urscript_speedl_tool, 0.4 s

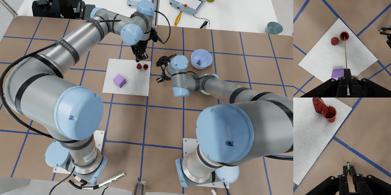R 120 843 432, -14 97 21, 86 1 52, 13. L -45 706 493, -15 98 -13, 66 0 -75, 2. Camera 883, 1 94 33, 100 -1 0

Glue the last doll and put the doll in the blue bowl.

speedl(in_tool([0.047, -0.027, -0.012, 0.15, 0.35, -0.29]), a=5) # right
rq_move(254) # right
speedl(in_tool([0.000, 0.000, -0.001, 0.00, 0.00, 0.00]), a=5) # left
rq_move(255) # left
